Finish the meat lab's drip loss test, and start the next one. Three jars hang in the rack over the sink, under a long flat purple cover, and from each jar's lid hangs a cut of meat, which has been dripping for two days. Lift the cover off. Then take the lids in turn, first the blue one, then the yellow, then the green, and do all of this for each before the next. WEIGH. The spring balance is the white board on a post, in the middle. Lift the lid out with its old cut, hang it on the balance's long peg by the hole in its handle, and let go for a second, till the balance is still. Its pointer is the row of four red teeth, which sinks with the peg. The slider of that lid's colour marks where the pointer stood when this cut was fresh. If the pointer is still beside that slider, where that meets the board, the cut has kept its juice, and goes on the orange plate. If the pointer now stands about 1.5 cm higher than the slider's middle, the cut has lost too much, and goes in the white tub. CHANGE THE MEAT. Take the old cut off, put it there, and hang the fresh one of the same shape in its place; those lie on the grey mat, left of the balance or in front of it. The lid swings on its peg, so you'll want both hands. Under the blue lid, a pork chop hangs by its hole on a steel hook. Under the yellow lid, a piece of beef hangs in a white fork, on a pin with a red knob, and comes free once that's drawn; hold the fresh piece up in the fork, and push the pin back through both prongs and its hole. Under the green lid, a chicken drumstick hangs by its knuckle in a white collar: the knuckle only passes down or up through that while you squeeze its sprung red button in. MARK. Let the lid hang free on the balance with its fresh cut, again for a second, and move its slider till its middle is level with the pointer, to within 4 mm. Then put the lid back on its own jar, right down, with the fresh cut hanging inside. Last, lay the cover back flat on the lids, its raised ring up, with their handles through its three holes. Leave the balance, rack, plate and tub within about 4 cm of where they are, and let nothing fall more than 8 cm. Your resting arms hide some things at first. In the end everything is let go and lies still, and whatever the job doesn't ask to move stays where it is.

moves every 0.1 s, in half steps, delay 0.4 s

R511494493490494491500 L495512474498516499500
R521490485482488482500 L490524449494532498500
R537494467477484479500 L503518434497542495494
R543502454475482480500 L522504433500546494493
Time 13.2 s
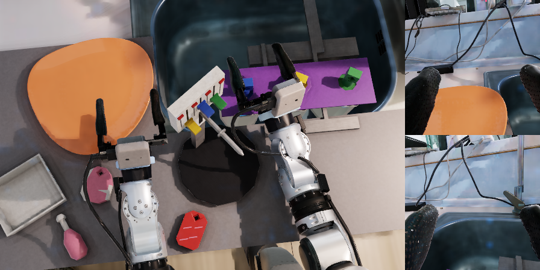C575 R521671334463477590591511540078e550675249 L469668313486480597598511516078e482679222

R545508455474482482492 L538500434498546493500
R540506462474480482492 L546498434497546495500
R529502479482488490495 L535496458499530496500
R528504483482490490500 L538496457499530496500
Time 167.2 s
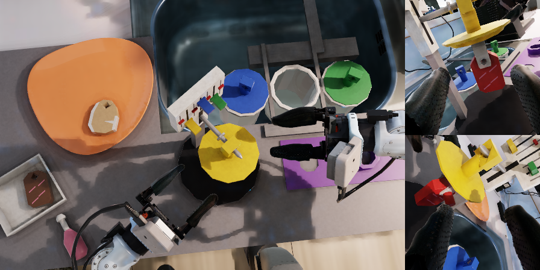C575 R526655293403522504486427567049e591637255 L498667277573493568565539434059e455667202

R505490510455508489500 L487488500521494533500
R502490507453508488500 L485488502521494533500
R501492504453508488500 L485488502521494533500
R493494496453508488500 L486486504521494533500
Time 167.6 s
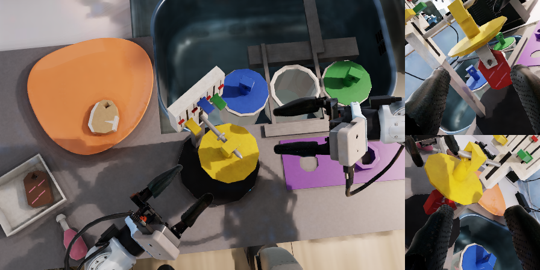C575 R526653294404527500484446583049e591634255 L497664277573497569558557441059e453665201

R489498488453510488500 L486484504521494533500
R478500477456508487500 L486482506521492533500
R469504470456508487500 L483482508522492532500
R479504479471506491500 L485480510522492532500
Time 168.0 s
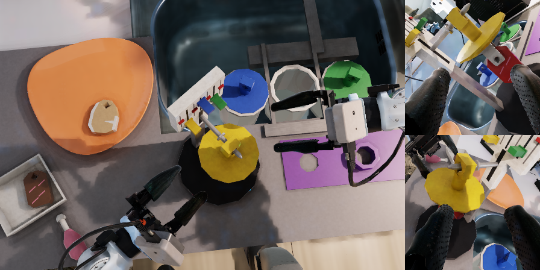C575 R525650294405532494484471594049e590631256 L496662277572502570546574451059e451662201

R493506494485506494500 L484478512521492533500
R503502505497504497500 L485474514521492533462
R503500509 L485470516521492533462
R503500509 L485462523522492532476
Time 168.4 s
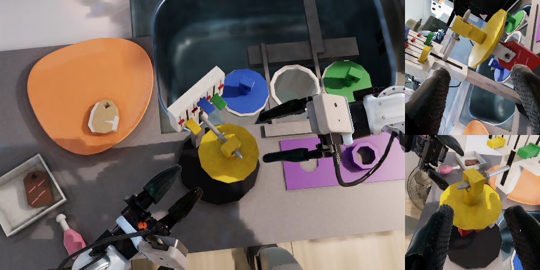C575 R520650288408536487486499599049e589629256 L495657277569505572529589465059e449659201

R503500509 L486460527520492531495e493488525
R504500507 L487472523512492522500
R504500507 L487478523509492517500
R504500507 L487480523508492515500
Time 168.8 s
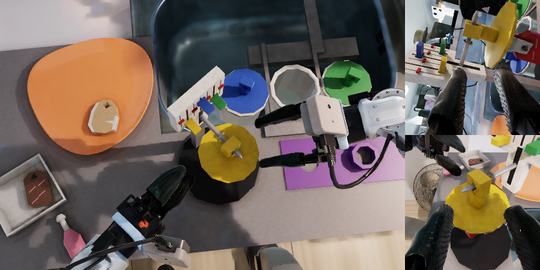C575 R520650288408536487486501599049e589629256 L494651279567508574512597479022e447656204

R503498509 L489480524508492515500
R503500509 L487490521503492511500
R504500507 L487496517502492509500
R504500507 L489500517500494506500
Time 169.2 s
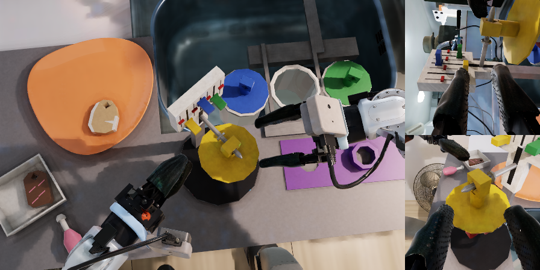C575 R520650288408536487486502599049e589629256 L494645282565509575501599487022e446655207

R504500507 L492502521499494504500
R504500507 L494502521499494502500
R504500507 L494506521499492502500
R502500507 L492506519499492502500
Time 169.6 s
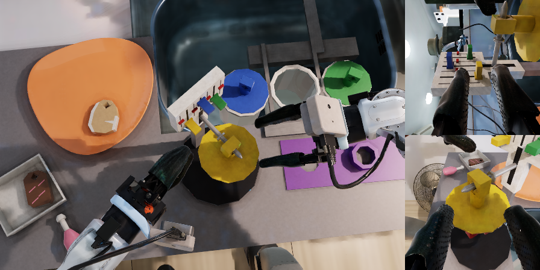C575 R520650288408536487486501599049e589629256 L495642284564510576495600491022e446654211

R503500505 L489506516499494502500
L486504511498494501500
L486504511
L487502509
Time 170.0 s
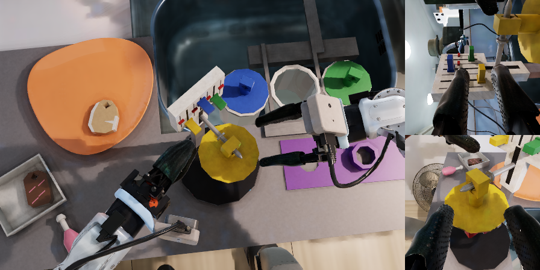C575 R520650288408536487487501599049e589629256 L496642286564510576494600492022e446654213

L488500507
L488502507
L487502509
L487502509
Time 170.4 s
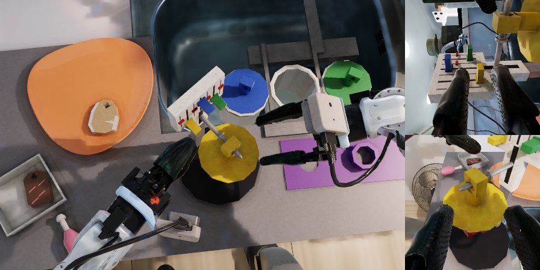C575 R520650288408536488488502599049e589629256 L496642287564511576494599492022e446654214

L487502509
L487502509
L487502509
L487502509
L490500505
L493500504
L495500503
L496500501
hold
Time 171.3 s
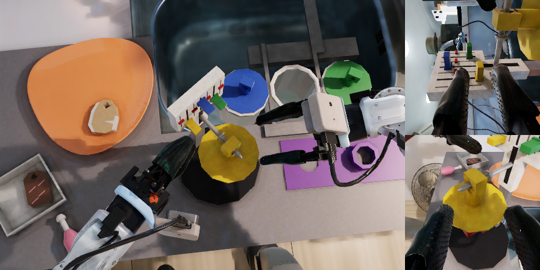C575 R520650289408536488488501599049e589629256 L496643287563511577494599491022e446654214

hold
hold
hold
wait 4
L511502512
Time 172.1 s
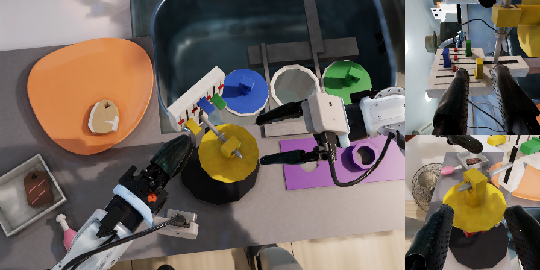C575 R520650289408536488488501599049e589629256 L495643288562511578494599491022e446654214

L521504521
L523506528
L519512527
L511510518
L505510510
L503506505498500501486
L503502503500500500486
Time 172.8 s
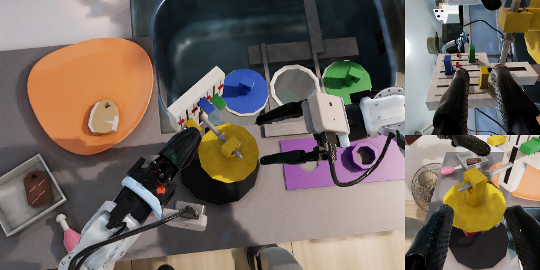C575 R520650289408536488488501599049e589629256 L498642291562510578494600492022e448655218

L502500501500500500494
hold
hold
hold
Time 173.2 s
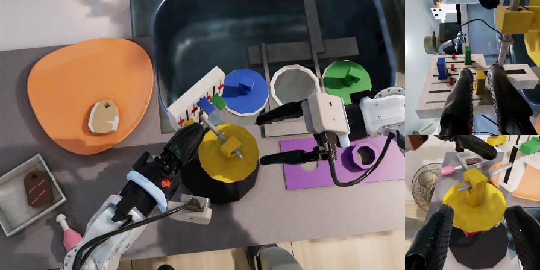C575 R520650289408536488488501599049e589629256 L499643292562511578493599491011e448655220

L502490501
L502480501
L502472501
L502466501
L502466501
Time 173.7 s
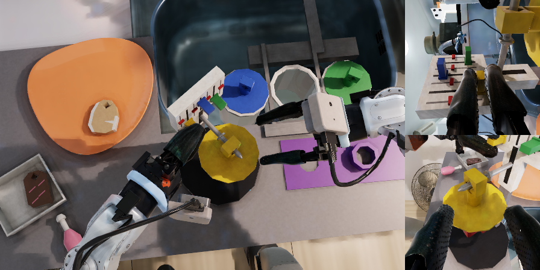C575 R520650289408536488488501599049e589629256 L499643292562511578493599491008e448655220

L502466501
L502476501
L502486501
L502492501
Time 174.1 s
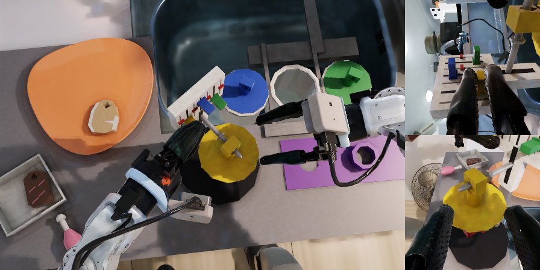C575 R520650289408536488488501599049e589629256 L499640293561512578492599491008e448654222

L502494501
L502494501
L502494501
L502494501
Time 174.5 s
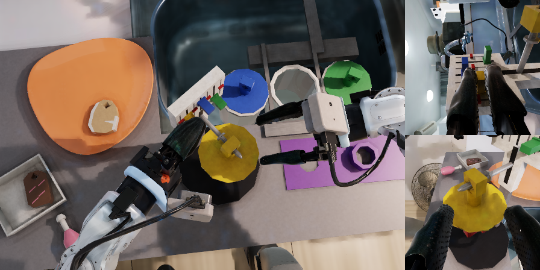C575 R520650289408536488488501599049e589629256 L499637293561512578492599491008e448653223

L502494501
L500494500
L501496498
L501498498
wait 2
L501500498500502500511
L501500498500502500511
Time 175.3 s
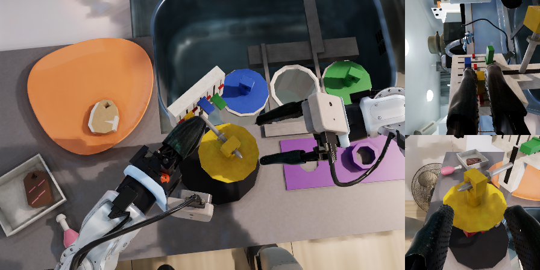C575 R520650289408536488488501599049e589629256 L499636293561511578493599491008e448653223

L500500500500500500506
hold
hold
hold
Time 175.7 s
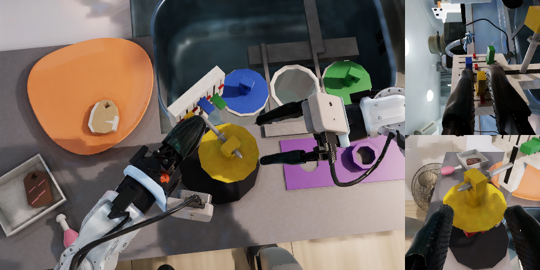C575 R520650289408536488488501599049e589629256 L499636293562511578493599491015e448653223

L482498478
L466496459
L465492450
L481486465
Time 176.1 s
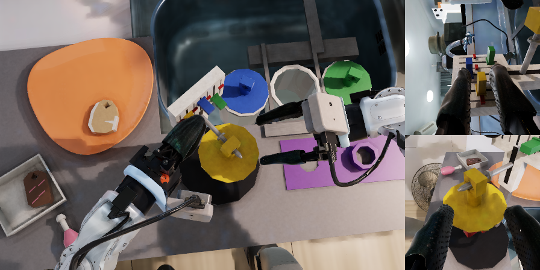C575 R520650289408536488488501599049e589629256 L499636293562511578493599491018e448652222

L485488473
L482492476
L480496475
L483496478
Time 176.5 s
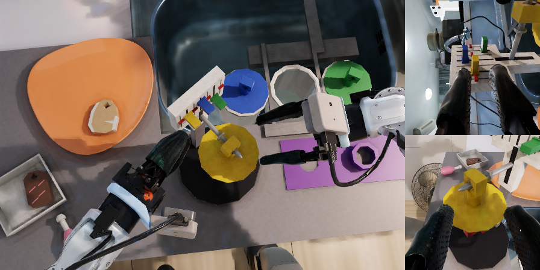C575 R520650289408536488488501599049e589629256 L493636286561512578493599491018e445651214

L487496481
L488498484
L487498486
L489500486
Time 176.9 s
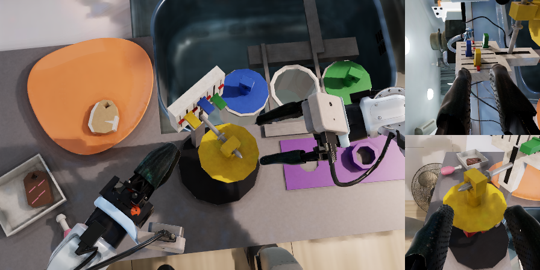C575 R520650289408536488488501599049e589629256 L490635283561511578493599491018e444651210

L487502486
L490502491
L495504496
L496504499
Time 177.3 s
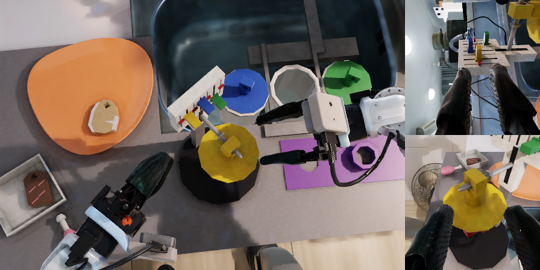C575 R520650289408536488488501599049e589629256 L488634280561510578493599492018e444650206

L498506501
L498506501
L498508501
L498510499
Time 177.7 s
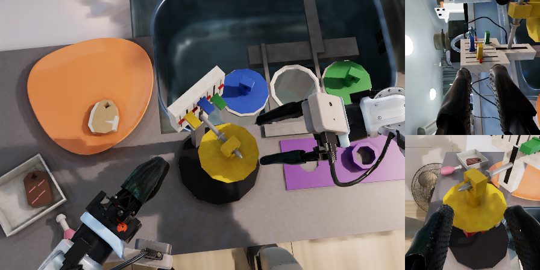C575 R520650289408536488488501599049e589629256 L487634278562510578494600493018e444650205

L498510499
L498508499
L498508499
L498508499
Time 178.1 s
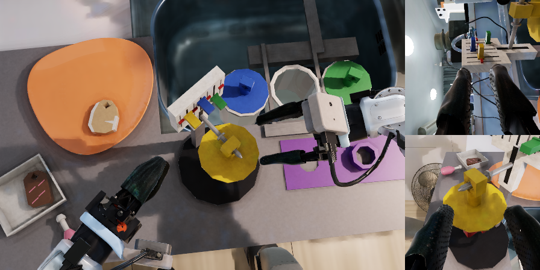C575 R520650289408536488488501599049e589629256 L487634278562510578493600493018e444650205

L498508499
L498508499
L498508499
L498506499
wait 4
R480512496
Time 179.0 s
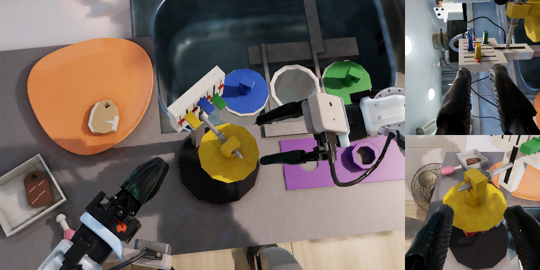C575 R520650289408536488488501599049e589629256 L487634278562511578494599492018e444650204

R467522492
R465524490
R469524491
R473522494
R475520493
R481516494
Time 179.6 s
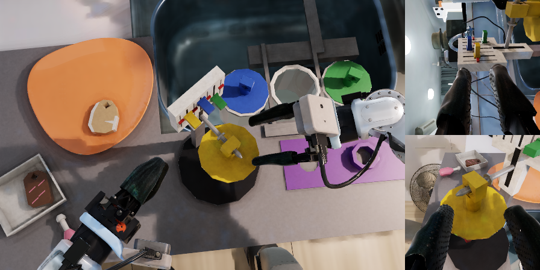C575 R516652288407536489488500599049e588630258 L487635278561511578494599491018e444650204

R483514493
R485512494
R483512493
R483512495
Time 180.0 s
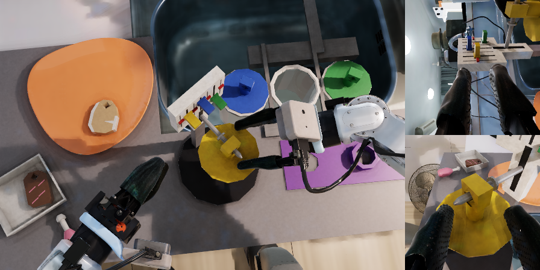C575 R512654287407536489488500599049e586631260 L487635278561511578494599491018e444650204

R487510496
R491506495
R495504496
R495504496500500500460
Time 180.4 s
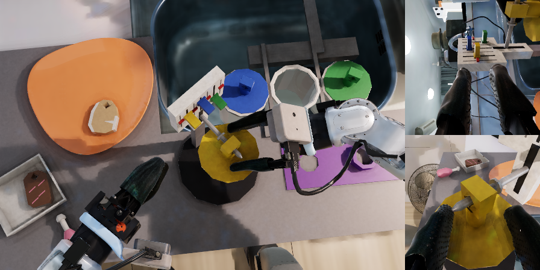C575 R509656287407536489488501599049e585632261 L487635278561511578494599491018e444650204

R495502494500498500460
R495502494500498500474
R497502497500498500490
R497502497500498500490
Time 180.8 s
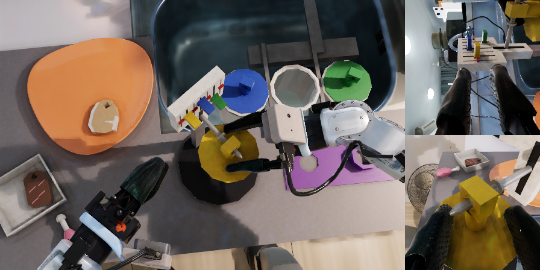C575 R509656287407536489489501599035e585633261 L487635278561511578494599491018e444650204

R497502497500498500490
R497502495
R497502495
R497502495
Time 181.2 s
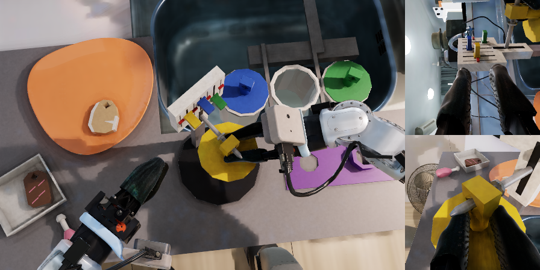C575 R508656287408537489489501599019e585633261 L487635278561511578494599491018e444650204

R497502497
R497502497
R497500497
R497500497
R497500497
R497500495
R497500495
R497500497
R499500498
R499500498
R497500495
R497500495
R497500495
R499500498
R499500498
R499500496
R497500495
R497500495
R499500498
R499500496
R497500497
R497500495
R506494485 L504516501489502486535
R516490475 L508534500481502473535
R522482469 L513546500473504465520
R520474468 L515548500471504464500
R522478467 L517546499472504462500
R528484462 L515548500472504462500
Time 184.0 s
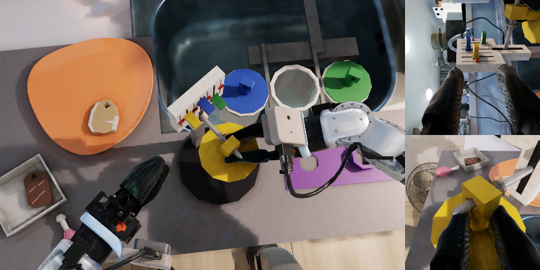C575 R510656286408538490488499599019e586632260 L488637278563511577500599486050e445652204

R537492494495508503490 L515548500472504462500
R541494529497518503490 L515548500472504462500
R544496557498524506490 L515544498473504465500
R547496568499528504490 L515542498474504467500
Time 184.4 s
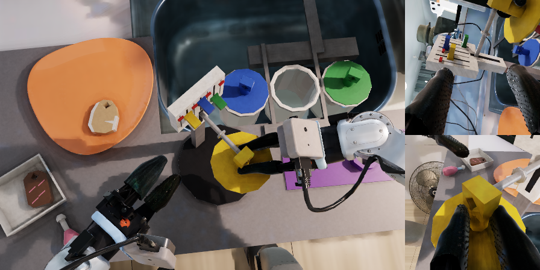C575 R515653281408538490489500599019e590628255 L490646278566510574521593469052e447657203

R536498554499522504490 L513530498480504475500
R537500557497522503490 L513532498481504473500
R542500562497524503490 L516534496479504471500
R538500555497522503490 L516530496482504476500
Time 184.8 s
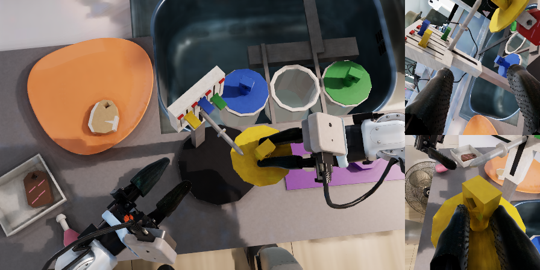C575 R522653286407538499499500600019e592627251 L491653279569508572537581456052e449661202

R540500556498522501490 L516530496482506476500
R543502561498524501490 L516532496479506473500
R538502555499522502490 L516528496482506476500
R539500558499522502490 L516528494483506474500
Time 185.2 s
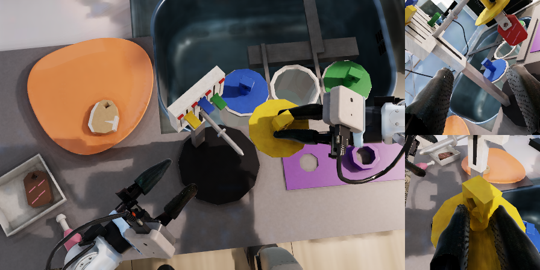C575 R529653298408537513514500599019e592627252 L493660279570505571550567445052e452664202

R542498562499524502490 L518532495481506472500
R540500556499522502490 L516528494482504476500
R540500556500524500490 L518532495481506473500
R539500558500528500490 L520536496476506468500
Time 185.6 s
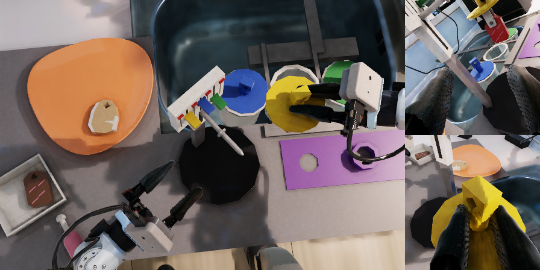C575 R536653307410537524526500597019e591628253 L494665279572503569558552437052e454667202

R536500554500534500490 L522542496473506463500
R530500546502536501490 L521544494473506463500
R517498534501534502490 L521544494472506460500
R511498526501536502490 L523544494472506460500
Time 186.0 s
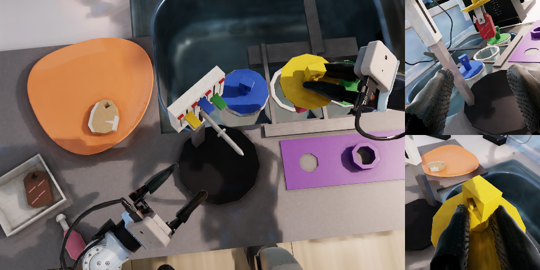C575 R541654316414537535538501593019e590630255 L495670279573500568563536432052e457669202

R503496518499536504490 L518526495483506474500
R500496513499536504490 L514510494493506488500
R495496509501534504490 L514498496501506496500
R496498507501534502490 L514494496
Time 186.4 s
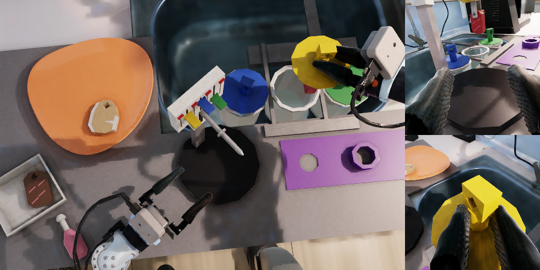C575 R546655325425538555559499581019e590630255 L498680279573495568568505427052e461673202

R494500507501534502490 L514492496
R496500505501534502490 L514492496
R496506505499530504490 L514492496
R496508505501528504490 L514492496
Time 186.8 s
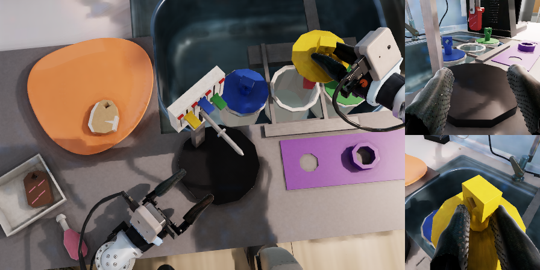C575 R546655327439537569575499567019e591629254 L498682278573494568568500426052e463674203

R496516505501522502490 L514492496
R497526503501516502490 L514492496
R498538501501508502490 L514492496
R502548501 L511494497
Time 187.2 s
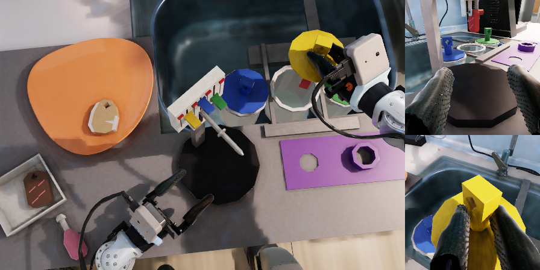C575 R545657328453538580586499551019e591630254 L498682278573494568568500426052e463674203

R502548501 L507496498
R503540503 L506496500
R503532505 L506496500
R503518505 L506496500
